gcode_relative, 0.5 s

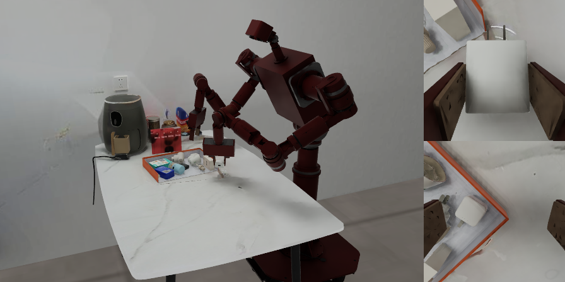R 372 -289 120, 12 -10 -99, -62 -78 0, 74. L 337 -7 75, -20 -41 -89, -89 45 -1, 41. Camera 986 1678 841, -32 -88 -34, -94 34 0

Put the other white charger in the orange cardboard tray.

T2 G91 G1 X97.4 Y-62.0 Z20.9 A-1.8 B2.1 C29.8 S30.4
